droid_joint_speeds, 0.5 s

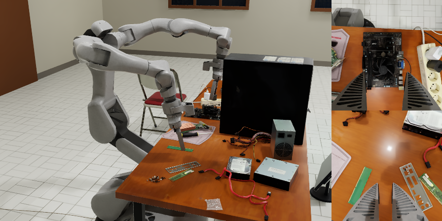R joints 21 -56 -119 -108 132 -50 -37, 502 -178 61, 21 12 -97, 41 -91 -3, 35. L joints -27 25 164 -38 73 -79 47, 497 447 125, -14 -1 -99, -6 100 0, 102. Camera 970 -1662 807, -33 88 -34, 94 35 0

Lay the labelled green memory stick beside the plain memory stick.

[0.02, -0.18, -0.15, 0.35, -2.36, 0.09, 2.31, 0.71, 0.00, 0.00, 0.00, 0.00, 0.00, 0.00, 0.00, 0.15]
